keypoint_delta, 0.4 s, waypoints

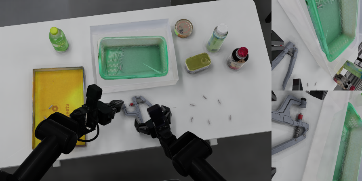R 49 1349 292, -35 64 68, 89 0 46, 107. L -62 1305 313, 67 58 46, 73 -37 -58, 3. Camera 1368, 0 96 27, 100 0 0

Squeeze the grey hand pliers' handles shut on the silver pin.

R500500500500500500500500500 L512511511507488503514485500
